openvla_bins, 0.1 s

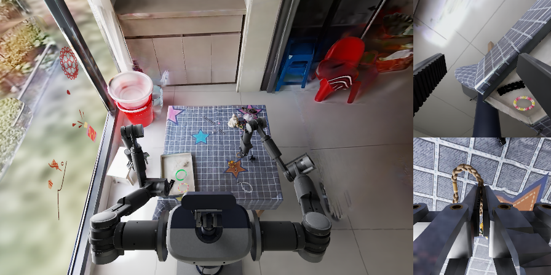R 240 124 1532, 0 54 84, 25 81 -53, 3. L -398 180 1375, 2 62 78, 76 -53 39, 74. Camera 1401, -1 -55 -84

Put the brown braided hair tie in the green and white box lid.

110 135 120 130 124 127 0 128 128 128 128 128 128 250
